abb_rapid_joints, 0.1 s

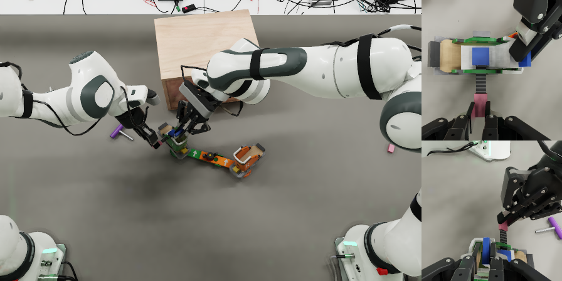R joints 20 34 30 -105 45 134 -121, 355 67 139, -43 61 -67, 76 65 10, 17. L joints 10 13 -47 -137 -35 140 35, 329 155 108, -32 -40 -85, -59 -62 52, 17. Camera -60 -3 1028, 40 -3 -92, -3 -100 2
T_ROB_R: MoveAbsJ [19.6,34.2,29.9,-105.0,45.3,134.4,-121.2], vmax, fine, tool0;
T_ROB_R: g_MoveTo 17.3;
T_ROB_L: MoveAbsJ [10.4,13.5,-46.9,-137.2,-34.7,139.9,35.2], vmax, fine, tool0;
T_ROB_L: g_MoveTo 17.2;

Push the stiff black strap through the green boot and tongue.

T_ROB_R: MoveAbsJ [19.8,34.5,29.9,-104.5,45.1,134.5,-121.1], vmax, fine, tool0;
T_ROB_R: g_MoveTo 17.4;
T_ROB_L: MoveAbsJ [10.4,13.2,-47.0,-137.3,-34.8,139.4,35.3], vmax, fine, tool0;
T_ROB_L: g_MoveTo 0.0;
